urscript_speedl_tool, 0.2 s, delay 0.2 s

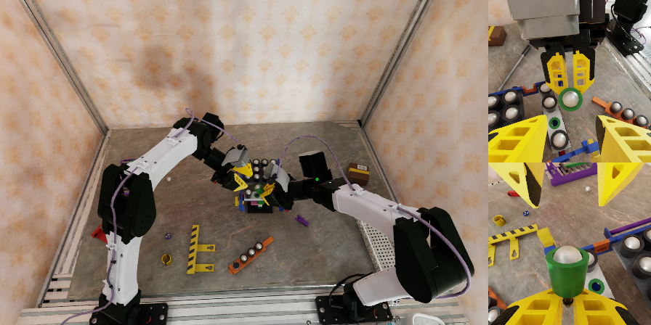R 74 681 420, -82 53 20, 28 9 96, 7. L 17 631 440, 82 50 -29, -32 -2 -95, 41. Camera 833, 1 78 62, 100 -2 0

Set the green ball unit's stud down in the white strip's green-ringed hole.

speedl(in_tool([0.002, 0.001, -0.001, 0.00, 0.01, -0.01]), a=5) # right
rq_move(255) # right
speedl(in_tool([0.000, 0.000, 0.000, 0.00, 0.00, 0.00]), a=5) # left
rq_move(142) # left
